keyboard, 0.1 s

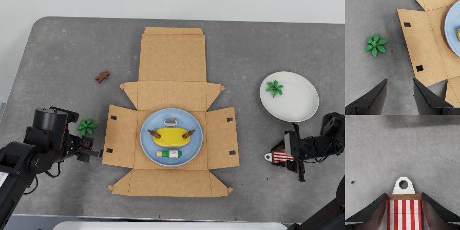R 323 834 273, -56 82 6, 10 -1 99, 43. L -237 697 267, 13 87 47, 96 0 -26, 31. Camera 848, 0 89 45, 100 0 0

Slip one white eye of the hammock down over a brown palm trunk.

R> x43
